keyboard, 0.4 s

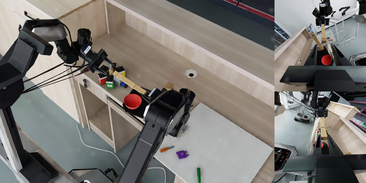R 29 813 702, -72 6 69, 62 -41 68, 18. L -121 821 845, 75 3 -66, -61 41 -68, 42. Camera 1073, 0 75 66, 100 0 0

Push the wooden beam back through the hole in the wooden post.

R> a6 w6 x18 L> x1
